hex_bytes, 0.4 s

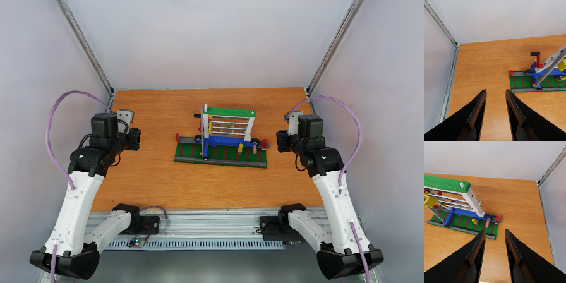R 258 667 436, -11 65 75, 99 0 14, 31. L -280 652 435, 9 63 77, 99 1 -12, 32. Camera 944, 0 85 52, 100 0 0

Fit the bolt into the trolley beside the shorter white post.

800800800800800800AB07FB7FF7F9800800800A70
